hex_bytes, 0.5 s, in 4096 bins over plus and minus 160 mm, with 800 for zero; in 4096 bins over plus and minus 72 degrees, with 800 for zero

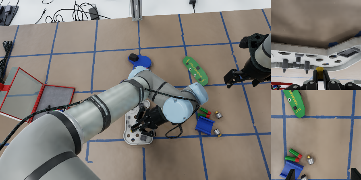R 346 630 297, 1 100 0, 100 -1 4, 87. L -47 778 178, -73 64 -22, 29 0 -96, 13. Camera 823, -5 91 42, 100 6 0

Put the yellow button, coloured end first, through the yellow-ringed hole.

80080080080080080000D84580483D800800800FFF
